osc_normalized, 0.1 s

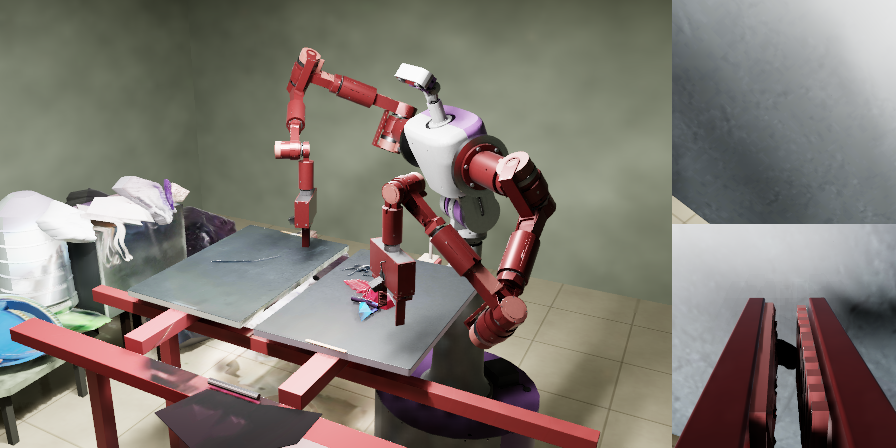R 408 -157 47, 2 2 -100, -45 -89 -2, 4. L 372 407 78, -2 -1 -100, 0 -100 1, 92. Camera 973 1679 810, -32 -88 -34, -94 34 0

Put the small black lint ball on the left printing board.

[-0.284, 0.150, -0.019, 0.001, 0.010, 0.166, 1.00, 0.000, 0.000, 0.000, 0.000, 0.000, 0.000, -1.00]
